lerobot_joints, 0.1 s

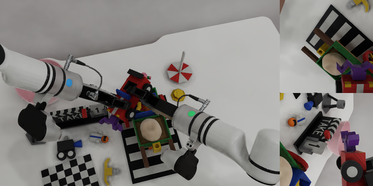R joints 13 108 -137 -97 -17 25 -58, 421 -2 188, 75 52 -41, 16 45 88, 30. L joints -58 -90 120 47 -104 -69 -146, 414 44 192, 1 -62 -78, 74 53 -41, 48. Camera 111 68 804, 45 -11 -89, -25 -97 0
{"right_j1.pos": 13.2, "right_j2.pos": 108.3, "right_j3.pos": -136.7, "right_j4.pos": -96.8, "right_j5.pos": -16.6, "right_j6.pos": 25.3, "right_j7.pos": -57.6, "right_grip.pos": 50, "left_j1.pos": -57.7, "left_j2.pos": -90.3, "left_j3.pos": 120.0, "left_j4.pos": 46.9, "left_j5.pos": -104.0, "left_j6.pos": -69.0, "left_j7.pos": -146.3, "left_grip.pos": 80}

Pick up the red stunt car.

{"right_j1.pos": 13.3, "right_j2.pos": 108.4, "right_j3.pos": -136.7, "right_j4.pos": -96.7, "right_j5.pos": -16.6, "right_j6.pos": 25.4, "right_j7.pos": -57.7, "right_grip.pos": 0, "left_j1.pos": -58.0, "left_j2.pos": -90.4, "left_j3.pos": 119.9, "left_j4.pos": 46.3, "left_j5.pos": -104.2, "left_j6.pos": -69.1, "left_j7.pos": -146.0, "left_grip.pos": 100}
